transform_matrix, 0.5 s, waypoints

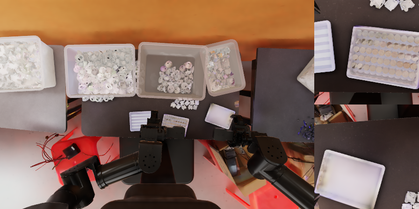R 129 -349 61, 0 -1 -100, 100 -8 0, 107. L 146 19 42, -1 0 -100, -100 7 1, 107. Camera 303 12 950, -7 -1 -100, 0 -100 1
right matrix: 0.079 0.997 0.001 0.129 0.997 -0.079 -0.006 -0.349 -0.006 0.001 -1.000 0.061; gripper: 0.107
left matrix: -0.072 -0.997 -0.005 0.146 -0.997 0.072 0.000 0.019 0.001 0.005 -1.000 0.042; gripper: 0.107

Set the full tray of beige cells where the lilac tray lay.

right matrix: 0.079 0.997 0.001 0.129 0.997 -0.079 -0.007 -0.349 -0.006 0.002 -1.000 0.061
left matrix: -0.210 -0.978 -0.003 0.137 -0.978 0.210 -0.003 -0.064 0.004 0.003 -1.000 0.039
